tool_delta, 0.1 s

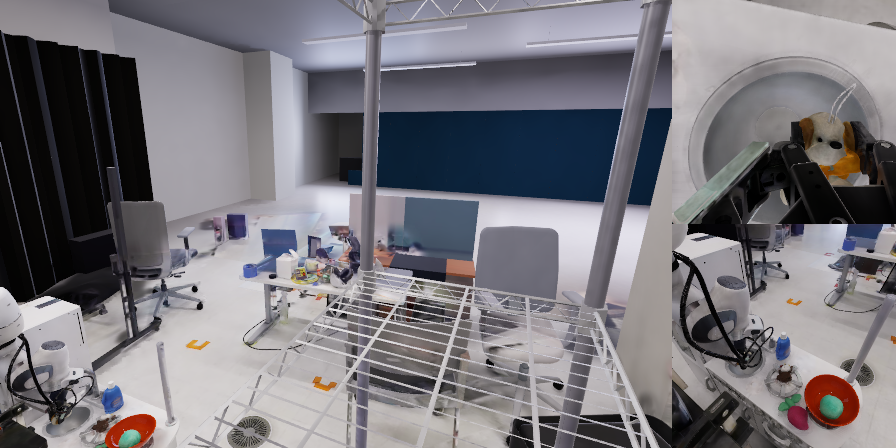R -1095 1088 1142, -20 98 3, -96 -20 22, 38. Camera 1120, 0 25 97, 100 0 0

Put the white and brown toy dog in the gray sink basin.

R486496529498494497463
